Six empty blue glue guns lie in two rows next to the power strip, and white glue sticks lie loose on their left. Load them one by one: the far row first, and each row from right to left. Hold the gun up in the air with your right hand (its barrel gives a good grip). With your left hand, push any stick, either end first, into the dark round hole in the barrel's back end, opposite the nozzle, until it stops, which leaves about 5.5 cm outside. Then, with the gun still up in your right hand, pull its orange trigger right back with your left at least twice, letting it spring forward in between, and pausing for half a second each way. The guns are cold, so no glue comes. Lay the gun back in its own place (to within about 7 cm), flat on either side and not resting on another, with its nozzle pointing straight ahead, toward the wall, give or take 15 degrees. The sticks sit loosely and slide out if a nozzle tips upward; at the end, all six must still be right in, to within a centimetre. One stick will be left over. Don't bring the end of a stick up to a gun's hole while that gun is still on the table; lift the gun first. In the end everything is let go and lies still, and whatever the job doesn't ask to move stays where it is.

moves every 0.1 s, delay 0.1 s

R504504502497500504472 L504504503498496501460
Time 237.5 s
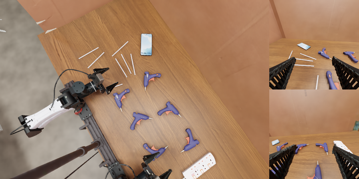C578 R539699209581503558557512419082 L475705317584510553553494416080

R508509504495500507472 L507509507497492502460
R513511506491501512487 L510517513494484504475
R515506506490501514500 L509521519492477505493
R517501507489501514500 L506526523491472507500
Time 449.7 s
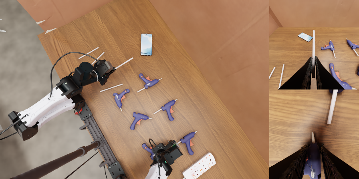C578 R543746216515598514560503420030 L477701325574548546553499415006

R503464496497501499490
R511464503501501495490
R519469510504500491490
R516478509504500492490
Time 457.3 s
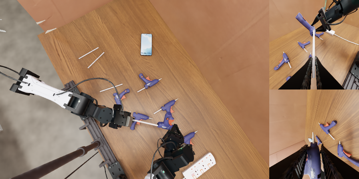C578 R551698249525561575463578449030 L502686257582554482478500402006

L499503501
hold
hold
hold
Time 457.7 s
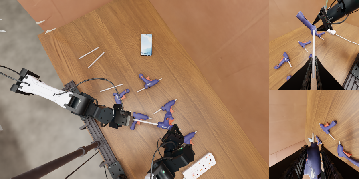C578 R551698249525561575463578449030 L502686258582555483479500402006

hold
hold
hold
hold
hold
L499501501
L499501501
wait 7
L499502500
L499502500
L499502500
L499502500
L500502500
L500502500
L500502500
L500502500
hold
hold
hold
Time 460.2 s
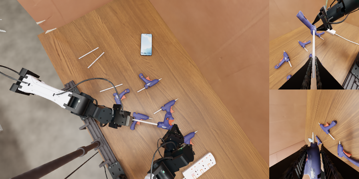C578 R551698249525561575463578449030 L502686258582555483479500402006

hold
L501503500
L502505499499500501495
L503507499500500502495
L504507498500500502495
L505510498500500503495
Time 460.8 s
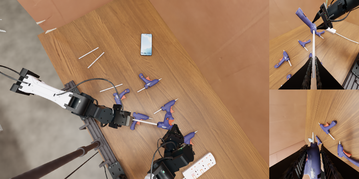C578 R551698249525561575463578449030 L502688258581557483479500402006

L505511498500500504495
L505510498500500504495
L505510498500500503495
L504506499
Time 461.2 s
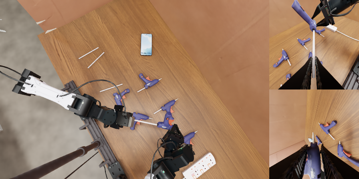C578 R551698249526561575463578449030 L503692257578560484479501402006

L503503499
L506495499500500505495
L510487499501500509495
L515476498501500509495
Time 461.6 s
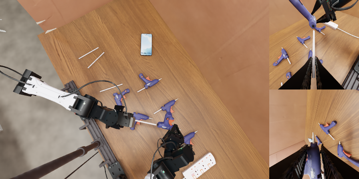C578 R551698249526561575463578449030 L503694258571569486479502402006

L519464496499501505495
L515471496
L512480496
L508488497
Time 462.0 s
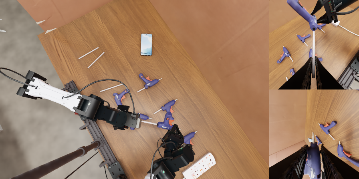C578 R551698249526561575463578449030 L506689257567573486478501402006

L507488498
L507488499
L507487499499500497495
L507487499499500497495
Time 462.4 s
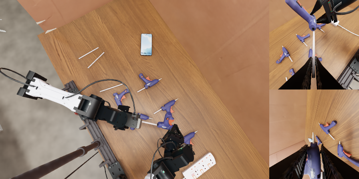C578 R551698249525561575463578449030 L506689257567573486478501402006

L506488499499500497495
L505489499499500497495
L504489499499500497495
L504490499499500496495
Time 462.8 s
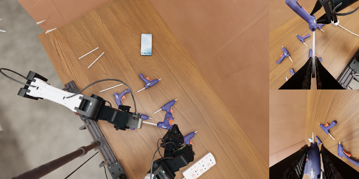C578 R551698249526561575462578450030 L506689257566573485478501402006

L504490499499500496495
L503492499499500497495
L503492500499500497495
L503493500
L502494500
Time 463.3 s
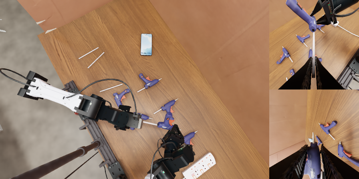C578 R552698249526561575462578450030 L507687257568572485478500402006

L500496500
hold
hold
hold
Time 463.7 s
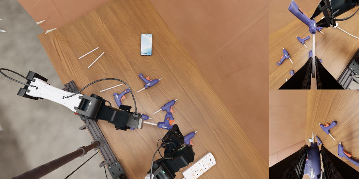C578 R551698249526561575462578450030 L508686256569571485478500402006

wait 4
L499502500
L499502500
L499502500
L494501501
L489500502
L481499504
R501502500 L475501505
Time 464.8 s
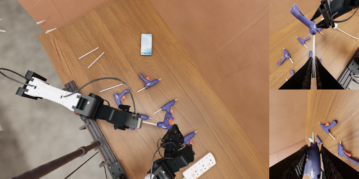C578 R551698249525561576463578450030 L505682257571568484478500402006

R502502500 L475506505
L477515504502499506495
L483531503502499505495
L489538503502499502495
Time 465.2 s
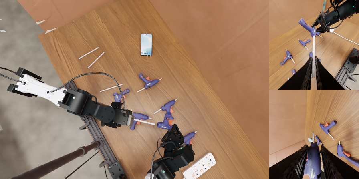C578 R551699249525562575463577449030 L500676258576562481477499403006

L489542504500499496495
L489543503500499493495
L489543503502499498495
L491544503503499500495
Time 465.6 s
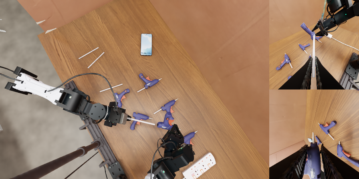C578 R551699249525561575463578449030 L498678259587545478477497403006

L494543503503499499495
L493545503503499498495
L494543502504499502495
L494544502505499502495
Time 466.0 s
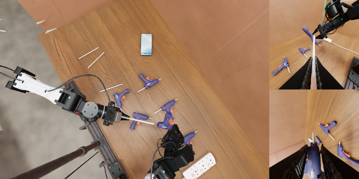C578 R551699249525561575463578449030 L496679259592533478477496403006

L495542502504499500495
L496544502505499504495
L497542501506499508495
L498536500505500509495
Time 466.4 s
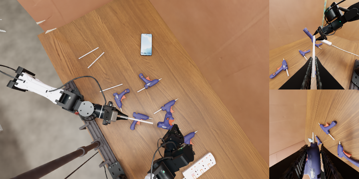C578 R551699249525561575463578449030 L495680260594524478478497403006

L499538500505500509495
L499538500505500509495
L498538500506500510495
L499530500505500508495
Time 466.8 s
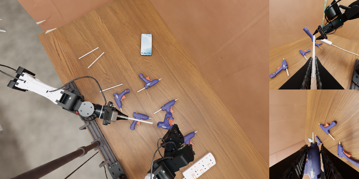C578 R551699249525561575463578449030 L495684260594528478478498402006

L500520500503500506495
L500512500502500504495
L499506500
L499503500
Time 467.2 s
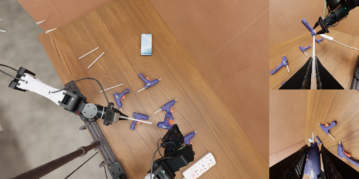C578 R551699249525561575463578449030 L495689260592533479478500402006

hold
hold
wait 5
L506496499
L511494498500499501495
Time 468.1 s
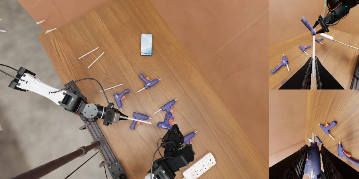C578 R551699249525561575463578449030 L495691259591535479478500402006

L515492497
L512484497
L512475497498499496495
L512473497498499495495
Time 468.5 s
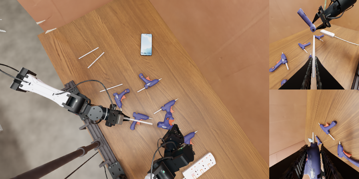C578 R551699249525561575463578449030 L497693258590540480478501402006

L513474497498499496495
L513477498498499497495
L513475498498499496495
L512476499498499496495
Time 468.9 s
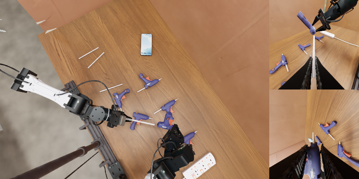C578 R551699249525561575463578449030 L500691257589540481478501402006

L509478500498499496495
L507480501498499496495
L506481501498499496495
L506480501498499496495
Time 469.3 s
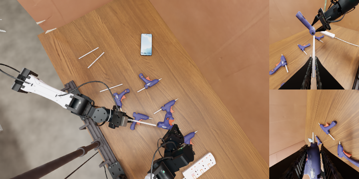C578 R551699249525561575463578449030 L501692257589541481478502402006

L506480501498499496495
L506480501498499496495
L504485502498499497495
L502493501
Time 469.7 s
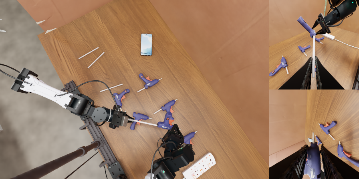C578 R551699249525561575463578449030 L502687257590539481479501402006

L501497500
hold
hold
hold
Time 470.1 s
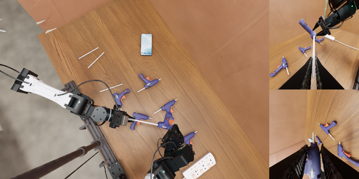C578 R551699249525561575463578449030 L503687257591538481479501402006

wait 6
L501502500498499501495
L501504500496498502495
L502506499497498502495
L502507499498499502495
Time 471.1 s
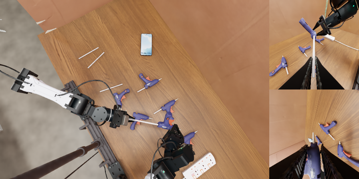C578 R551699249525561575463578449030 L503688257590539481481498402006

L502508499500499503495
L502510498501500503495
L502510498501500503495
R499498500 L502511498501500503495
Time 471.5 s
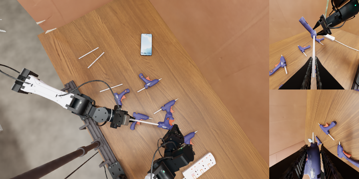C578 R552699248526562574462577449030 L504688257590540482481497402006

R498498501 L501510499
R497497502 L500509499
R497497502 L502502500502501506495
R497497502 L505495501502502509495
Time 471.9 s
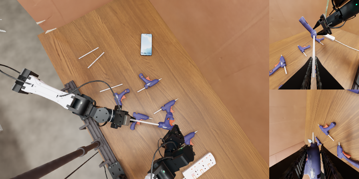C578 R552699248527562574462577449030 L504688257589542482481498402006

R497497502 L508490500502502510495
R497497502 L510487498501502509495
R496497502 L508491497501502505495
R495497503 L507495497
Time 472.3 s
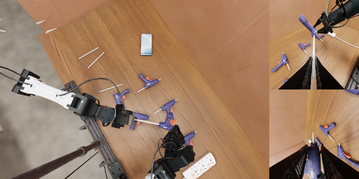C578 R553699247528562573462577449030 L506686257583553482481498402006

R493497505501497500490 L505500498
R492497506502496501490 L504500499
R492497505502496501490 L504500499
R492497505502496501490 L504500499
R492497506502496501490 L504500499
R492497506502496501490 L504500499
R492497506502496501490 L504499499
R492497506502496501490 L503499499
R492497505502496501490 L504499499
R492497505502496501490 L504500499
R492497506502496501490 L504500499
R492497506502496501490 L503500499
R492497505502496501490 L503500499
R492497506502496501490 L498499500
R492497506502496501490 L493498501
R492497505502496501490 L485497503
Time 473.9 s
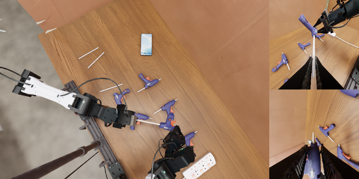C578 R552699248527562574462577449030 L505685258583554482480497402006

R495497503 L480496504
L480497502
R506500496498503498490 L481500502
R511501493497506496490 L485509501500501497495
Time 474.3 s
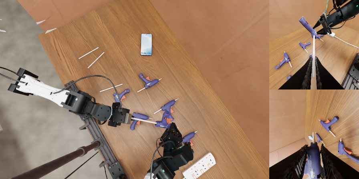C578 R548698251519560578463578450030 L500681259584550481480497402006

R514501491496507496490 L488516501500500494495
R514501491496507496490 L489525501501500493495
R513502492497506496490 L490528501502500494495
R510501494498505497490 L491527502502500495495
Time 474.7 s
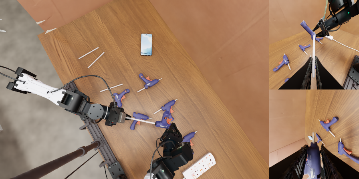C578 R549698250522561576463578449030 L498683259589541480480496402006

R507500496498503498490 L492524502503500495495
R504500498 L492523501503500495495
R503499499 L492524501503501496495
R502499500 L493524501503501496495
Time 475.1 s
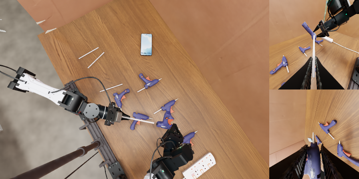C578 R551699249525562574463577448030 L497685260593531479480496402006

L494522501504500499495
L495520501504500501495
L496516500504500502495
L496516500504501502495
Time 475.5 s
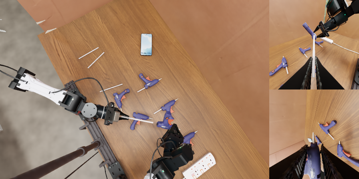C578 R551699249525562574463577448030 L496686260594528480480497402006

L496516499504501502495
L496516499504501502495
L497512500503501502495
L498506501
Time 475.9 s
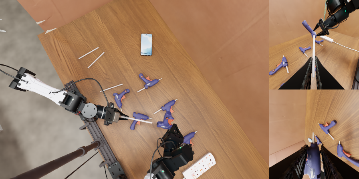C578 R551699249525562574463577449030 L496689260593530480479499402006

L499503500
L499503500
L500502500
hold
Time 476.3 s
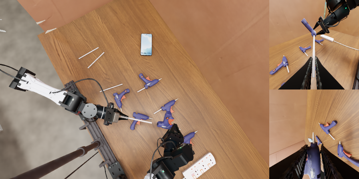C578 R551698249525561575463578449030 L495689260593530480479500402006

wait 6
L505499499
L509497497500499501495
L512494496500499502495
L510488497
L510478498498499496495
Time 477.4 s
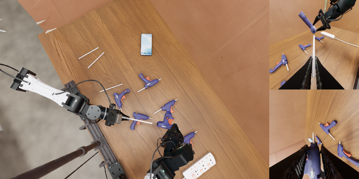C578 R551698249525562575463577449030 L497694259591537481479501402006

L510476497498499496495
L512476497498499496495
L513477497498499497495
L512477498498499497495
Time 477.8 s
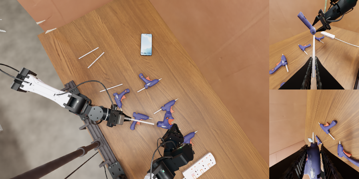C578 R551698249525562575463577449030 L499693258591538481479501402006

L510477499498499496495
L507479500498499496495
L505481500498499496495
L505481500498499496495
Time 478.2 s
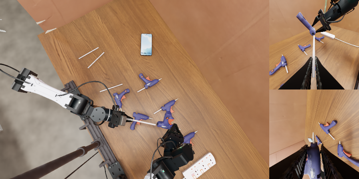C578 R551698249525562575463577449030 L501692257590539481479502402006

L505481501498499496495
L505481501498499496495
L504485501498499497495
L502492501
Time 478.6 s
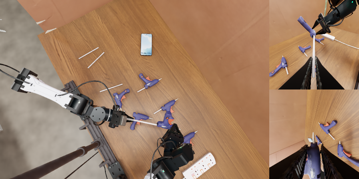C578 R551698249525562575463577449030 L502688257591536481479501402006

L501497500
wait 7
L500499502500499499495
L501499503
L501499503
L500499502
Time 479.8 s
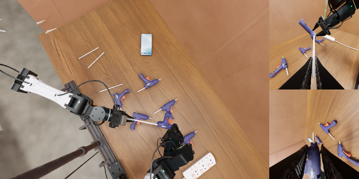C578 R551698249525562575463577449030 L502688258592535482480501402006

hold
hold
hold
hold
hold
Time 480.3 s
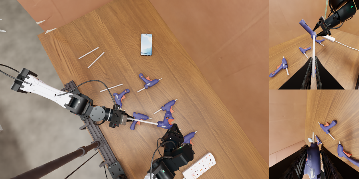C578 R551698249525562575463577449030 L502687258592535482481501402006

hold
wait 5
L501504500
L501506500501500502495
L502510499502500503495
